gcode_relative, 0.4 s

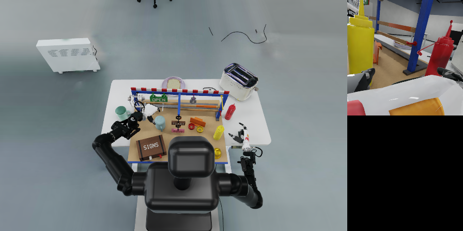R 440 -378 102, 69 73 4, 71 -68 18, 95, tips -47 91 189, -47 207 191, -51 123 149, -71 125 142, -93 128 136. L 501 168 121, -12 -48 -87, 97 -25 0, 89, tips -1 111 174, -4 221 178, 17 140 131, 32 150 122, 53 158 115. Camera -172 33 1299, 51 1 -86, 3 -100 0

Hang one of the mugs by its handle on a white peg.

T2 G91 G1 X-2.6 Y-9.1 Z-15.2 A0.0 B0.2 C0.0 S92.7
